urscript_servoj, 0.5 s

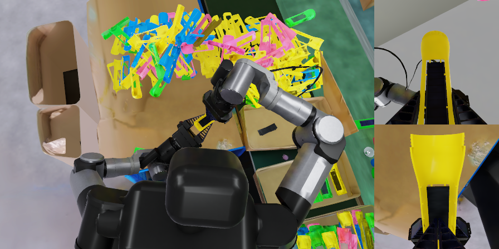R joints -90 -52 58 -97 -99 88 24, 368 -56 279, 1 17 -98, -73 -67 -12, 4. L joints -37 36 -80 -88 59 -61 -60, 362 -49 266, 58 -70 42, 73 67 12, 41. Camera 12 13 1231, 32 1 -95, 6 -100 1
servoj([-1.5681, -0.9122, 1.0159, -1.6993, -1.7264, 1.5337, 0.4266]) # right
rq_move(245) # right
servoj([-0.6398, 0.6353, -1.3938, -1.5388, 1.0241, -1.0712, -1.0411]) # left
rq_move(154) # left

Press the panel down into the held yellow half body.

servoj([-1.5661, -0.9116, 1.0175, -1.7005, -1.7253, 1.5335, 0.4292]) # right
rq_move(246) # right
rq_move(179) # left
